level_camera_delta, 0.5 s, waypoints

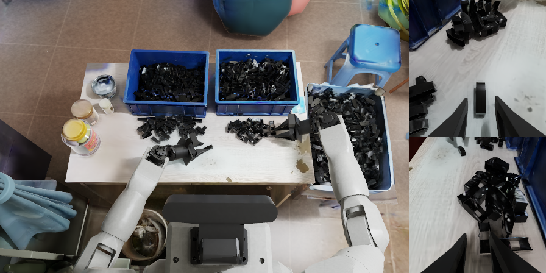R 275 1217 518, -86 50 0, 1 1 100, 27. L -31 1230 460, 81 49 33, 39 -1 -92, 30. Camera 1268, -2 92 38, 100 2 0

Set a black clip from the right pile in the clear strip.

R499516514501494500499 L500501499500500500499
